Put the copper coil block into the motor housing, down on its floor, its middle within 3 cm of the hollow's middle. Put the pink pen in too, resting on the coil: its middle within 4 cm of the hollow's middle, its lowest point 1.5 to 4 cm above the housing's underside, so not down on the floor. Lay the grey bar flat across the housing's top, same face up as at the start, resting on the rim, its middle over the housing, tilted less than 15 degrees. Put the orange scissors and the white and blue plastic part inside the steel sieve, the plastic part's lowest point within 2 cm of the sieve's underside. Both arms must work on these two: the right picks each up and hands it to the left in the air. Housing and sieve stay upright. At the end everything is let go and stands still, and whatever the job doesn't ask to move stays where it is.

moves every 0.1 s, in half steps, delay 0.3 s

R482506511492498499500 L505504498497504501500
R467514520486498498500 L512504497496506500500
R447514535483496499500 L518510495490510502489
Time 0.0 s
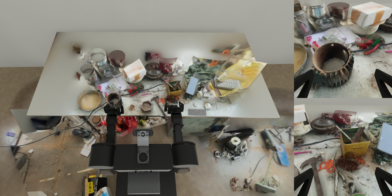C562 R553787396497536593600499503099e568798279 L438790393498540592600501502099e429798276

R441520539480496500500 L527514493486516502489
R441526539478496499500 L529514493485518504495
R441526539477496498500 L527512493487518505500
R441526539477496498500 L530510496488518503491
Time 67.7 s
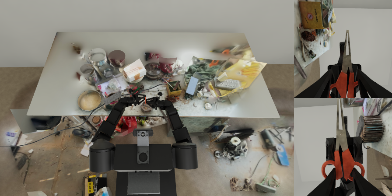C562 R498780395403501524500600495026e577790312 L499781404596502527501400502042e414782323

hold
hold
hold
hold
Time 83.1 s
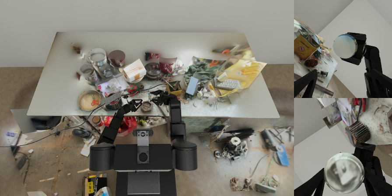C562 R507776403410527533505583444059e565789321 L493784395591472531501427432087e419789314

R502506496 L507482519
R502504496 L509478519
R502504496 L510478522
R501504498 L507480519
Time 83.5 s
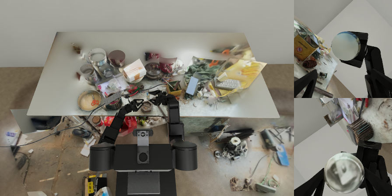C562 R504776403409525533502583444059e562790321 L495784396591472531501427431087e421789314

L503482517
L498486514
L496488514
L496488514
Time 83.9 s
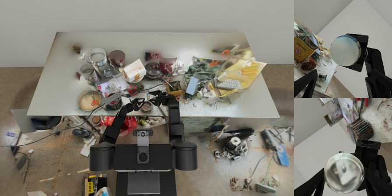C562 R505776402409524533502582443059e562790321 L497782397591471531501428431087e422789315

L496488514
L497488512
L497494507
hold
hold
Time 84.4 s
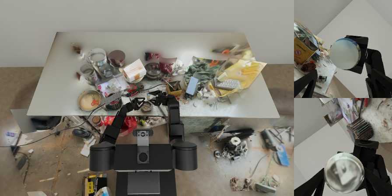C562 R505776402409524533501582443059e562790321 L498781398591471531501428430087e422789316

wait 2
L516486509
L531474518
L535468516
L525476507
L517492501
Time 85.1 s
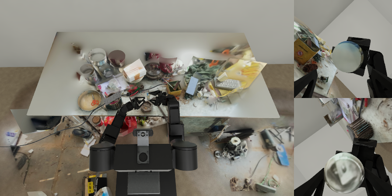C562 R505776402409524533501582443059e562790321 L498781400591473532503428431087e423788317

L516494498
L520490500
L519488502
L513492499
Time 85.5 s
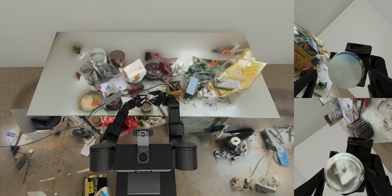C562 R505776402409524533501582443059e562790321 L502777402590472532502428430087e426788320

L508496497
L506500496
L503500497501502498460
L504500495501502498460
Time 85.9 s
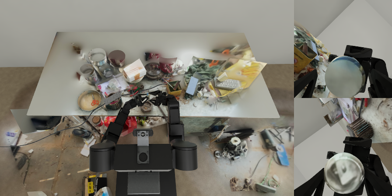C562 R505776402409524533501582443059e562790321 L504776403590471532502429430087e427788321

L505502498498502499460
L503500497498502499460
L503500497500500500460
L503500497500500500460
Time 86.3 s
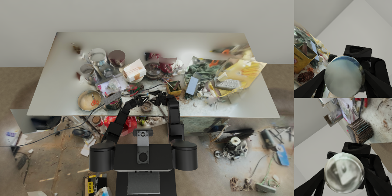C562 R505776402409524533501582443059e562790321 L505776403590471532502429430058e428788321

L503498497
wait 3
R498498499502500501524
R498498499502500501524
R498498499500500500521
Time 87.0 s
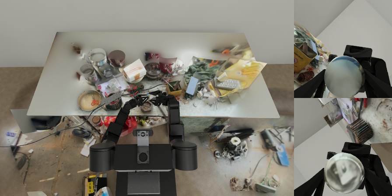C562 R505777402409525533501582443059e562790320 L505776403590471532502429430058e428788321

R501500498500500500505 L496498498
L494498499
L496500500
L496498500
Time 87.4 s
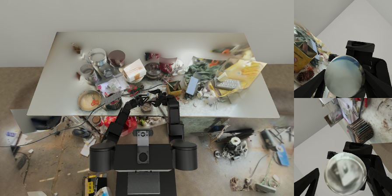C562 R505777402409524533501582443080e562790320 L506776403590472532502428431058e428788322

R505498498 L475506493
R508498497 L456514487
R513496495 L431520487496496505490
R518496495 L417530489491492511490
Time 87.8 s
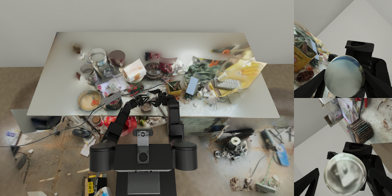C562 R505777402409524533501582443080e562790320 L506776403590471531501428430058e427788321

R521494496 L413518494491488516490
R527496499 L419506501490486517490
R525496498 L420496501491486520490
R523498497 L420498501488486521490
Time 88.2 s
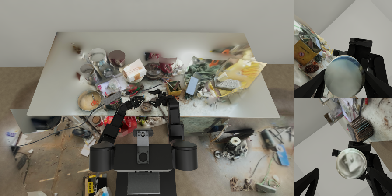C562 R505776401408523532501582443080e562791320 L495780401591477535507426433058e420788317

R523496497 L419500499488486521490
R525496498 L421500500490486522490
R526494496 L423500500489486524490
R526496496 L420500501487486523490e454482471
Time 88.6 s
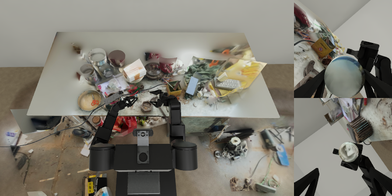C562 R507775400408523532501582443080e564791319 L480781403589494545524422442058e408785311

R525496498 L421500500489486524490e458480472
R525496498 L422502502488484521490
R523496497 L421502500489486524490
R526496496 L418502502488486526490
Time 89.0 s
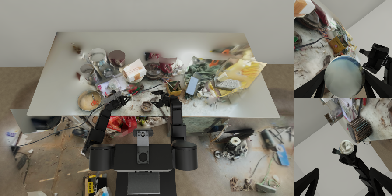C562 R510775399408523532501582443080e566791318 L466781404584512553541421453058e398781306

R524496495 L420504503487486525490
R525496498 L421502504488486526490
R523496497 L421496506489486524490
R525496498 L418494507489486524490
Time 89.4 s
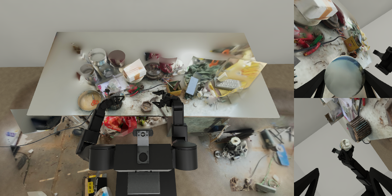C562 R512774399408523532501582443080e567790318 L451783405575530559556425466058e391776303

R526496496 L418490511491486525490
R526496496 L418484516491486525490e474470504
R524494495 L418482516493486525490e477470507
R523494497 L420482517492484523490
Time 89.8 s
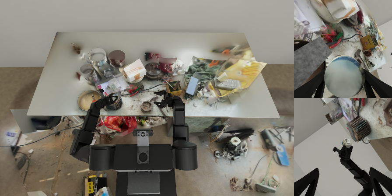C562 R515773398408523532501582443080e569790317 L437786405563548561570431481058e384770302

R523494497 L417486513491484525490
R523496497 L418486516491486525490
R524496495 L420498512487486523490
R524496495 L417504513487486525490
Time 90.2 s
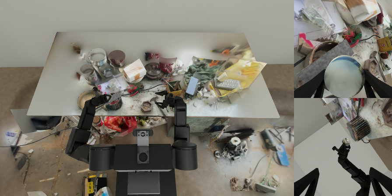C562 R517773397408523532501582443080e571790317 L424787407551561561580441493058e380766302

R524496495 L411512512487484525490
R523496497 L412514515487484523490
R523496497 L413522513488484521490
R525496498 L413524513489484519490
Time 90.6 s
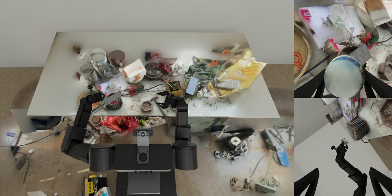C562 R520772396408523532500582443080e573790316 L409786408533574559590456505058e376759305

R523494497 L414530511487484518490
R523496497 L414530511487484518490
R517496497 L415530512487486518490
R513498499 L414532510489486519490e504492520
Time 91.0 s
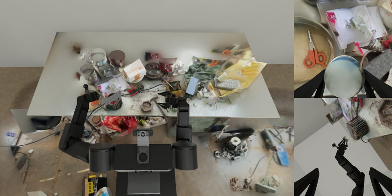C562 R522772395408523532500582443080e575789315 L396791410518582555594469515058e374755308

R511498500 L412534511489484519490e506494520
R511498500 L423538511489484515490
R511498500 L430534514489486515490
R511498500 L433538513489488515490
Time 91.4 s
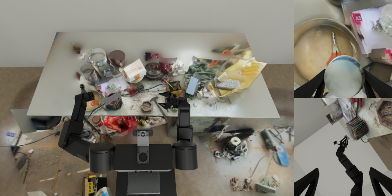C562 R524771395408523532500582443080e576789314 L381798412503587549596483524058e374753311

R506498501 L436544511490488513490
L440550506491488511490
L463556503492492507490
L480560500495494502490
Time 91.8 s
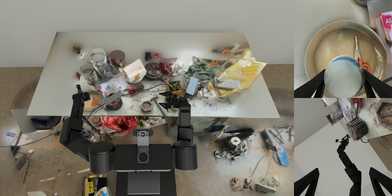C562 R524771395409523533501582443080e576789314 L370804414492590544595494531058e375752315

L492550499
L492540499
L489532500
L490530498
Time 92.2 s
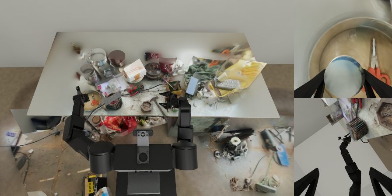C562 R525771395409523533501582443080e576789314 L364815415486591540594499535058e379753320

L492516499
L493502501
L493500501499500502517
L492498503499500502517
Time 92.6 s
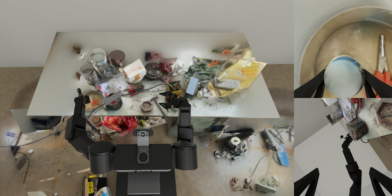C562 R525771395409523533501582443080e576789314 L364821414486591539593499536058e381755322

L490498502499498502515
L492498503
L497498501
hold
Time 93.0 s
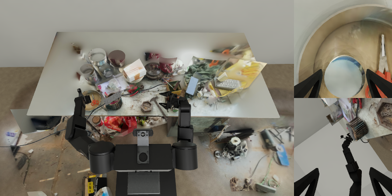C562 R525771395409523533501582443080e577789314 L363822415486591539593499536072e381755322

hold
L500482500
L500462500
L499436502
L496420500505502502500
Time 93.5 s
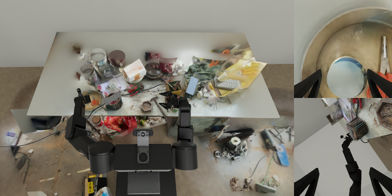C562 R525771395409523533501582443080e577789314 L363822414485591538593500537073e380754322

L488416492505502502500
L494424489
L497438488e482494472
L499454487e487498475
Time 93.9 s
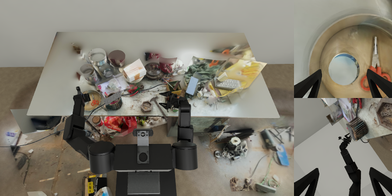C562 R525771395409523533501582443080e577789314 L364812414485592537593501537073e378752320

Re512496499 L500478485
Re512496499 L497484483
R503504499 L493482481
R496504500 L490480482
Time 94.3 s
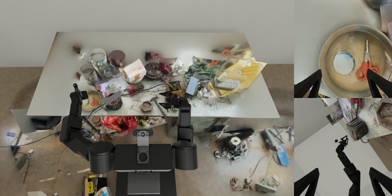C562 R525771395409523533501582443080e577789314 L364801414485591539593500536073e375750318

R494502499 L492482483
R494502499 L494486484
R496502498 L496486485
L494486484
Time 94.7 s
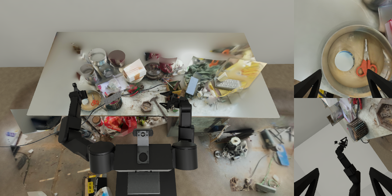C562 R526771395409524534500582443080e578789314 L364798413485591539593500536073e374749316

L492488483
L493494486
L495500487
L495502487
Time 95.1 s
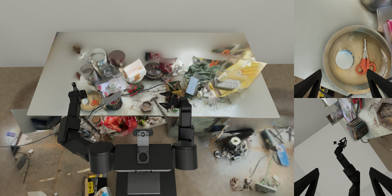C562 R525771395409523533501582443080e578789314 L364795412484591539593501536073e373748315

L495504487
L495504487
L495502491
hold
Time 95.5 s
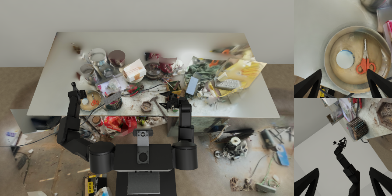C562 R525771395409523533500582443080e578789314 L363794412484590540593501536073e373748315

hold
hold
hold
hold
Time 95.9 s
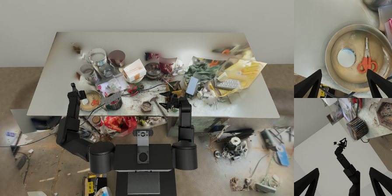C562 R525771395409523533500582443080e578789314 L363794410484591539593501536073e372748314

hold
hold
hold
hold
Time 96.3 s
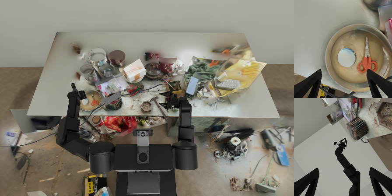C562 R525771395409523533500582443080e578789314 L363794410484591539593501536073e372748314

hold
hold
hold
hold
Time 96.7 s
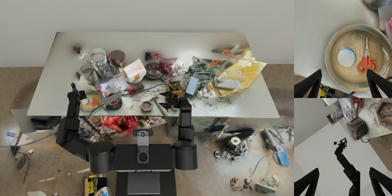C562 R525771395409523533500582443080e578789314 L363794410484591539593501536073e372748314

hold
hold
hold
hold
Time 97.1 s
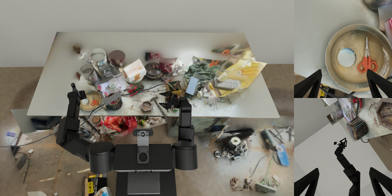C562 R525771395409523533500582443080e578789314 L363794410484591539593501536073e372748314

done
